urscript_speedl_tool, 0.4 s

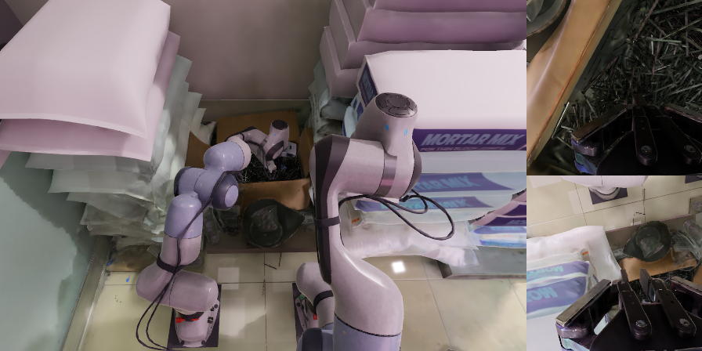R 233 658 384, 1 100 9, -99 0 15, 24. L 82 1187 805, -1 100 1, -61 -1 80, 2. Camera 1379, 1 84 54, 100 -2 0

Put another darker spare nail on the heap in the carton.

speedl(in_tool([0.000, 0.000, 0.000, 0.00, 0.00, 0.00]), a=5) # right
rq_move(184) # right
speedl(in_tool([-0.001, 0.002, 0.008, 0.02, 0.00, 0.05]), a=5) # left
rq_move(255) # left
